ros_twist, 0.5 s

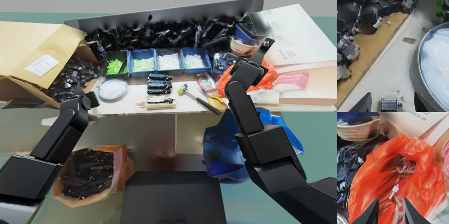R 624 -301 167, 67 -55 -50, -63 -77 -1, 28. L 579 398 35, 70 25 -67, 34 -94 0, 46. Base. Camera 219 24 532, 50 0 -87, 0 -100 0

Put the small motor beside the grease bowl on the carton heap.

right_twist: {linear: {x: 0.000, y: 0.000, z: 0.000}, angular: {x: 0.00, y: 0.00, z: 0.00}}
right_gripper: {position: 0.028}
left_twist: {linear: {x: -0.006, y: 0.010, z: -0.017}, angular: {x: 0.01, y: 0.01, z: 0.01}}
left_gripper: {position: 0.047}
cmd_vel: {linear: {x: 0.000, y: 0.000}, angular: {z: 0.000}}
